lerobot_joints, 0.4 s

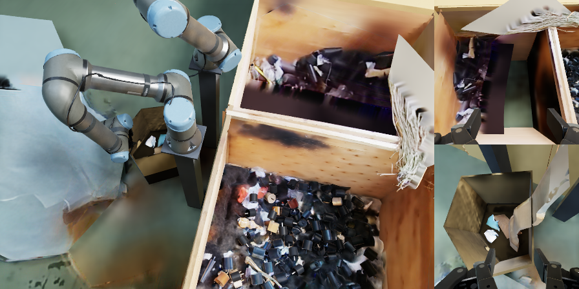R joints -249 -154 -131 -7 75 -187, -335 -142 633, 26 37 -89, 54 -82 -19, 56. L joints -45 -55 -110 -85 72 41, 378 293 1347, 48 0 -88, -1 -100 0, 87. Camera 286 -849 2229, -10 43 -90, 98 22 0
{"right_j1.pos": -248.6, "right_j2.pos": -153.7, "right_j3.pos": -130.7, "right_j4.pos": -7.0, "right_j5.pos": 74.8, "right_j6.pos": -187.3, "right_grip.pos": 64, "left_j1.pos": -45.3, "left_j2.pos": -54.7, "left_j3.pos": -110.3, "left_j4.pos": -84.5, "left_j5.pos": 71.9, "left_j6.pos": 41.4, "left_grip.pos": 100}

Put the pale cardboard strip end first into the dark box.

{"right_j1.pos": -249.1, "right_j2.pos": -153.2, "right_j3.pos": -132.3, "right_j4.pos": -3.1, "right_j5.pos": 74.9, "right_j6.pos": -188.3, "right_grip.pos": 65, "left_j1.pos": -45.3, "left_j2.pos": -54.7, "left_j3.pos": -110.3, "left_j4.pos": -84.5, "left_j5.pos": 71.9, "left_j6.pos": 41.4, "left_grip.pos": 100}
